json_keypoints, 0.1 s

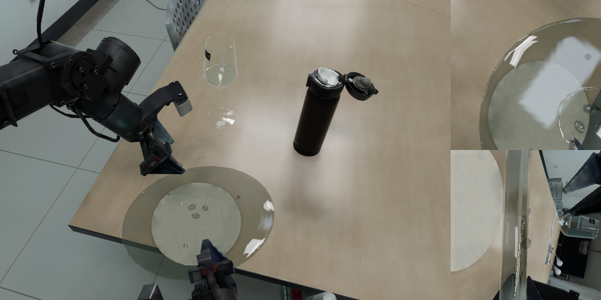R 243 4 114, 88 36 -30, 27 15 95, 8. L 398 100 136, 12 -57 -81, -84 -50 22, 87. Camera 67 -56 593, 61 11 -78, 17 -98 0
{"right": {"points": [137.1, -39.8, 150.6, 239.2, 1.6, 101.0, 246.6, 5.6, 127.3]}, "left": {"points": [383.3, 168.6, 233.9, 353.0, 73.8, 148.0, 443.2, 127.0, 124.5]}}

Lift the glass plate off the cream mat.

{"right": {"points": [137.4, -38.6, 151.5, 241.1, 3.1, 106.6, 246.3, 5.8, 125.7]}, "left": {"points": [383.2, 168.6, 233.8, 353.0, 73.8, 147.9, 443.1, 126.9, 124.5]}}
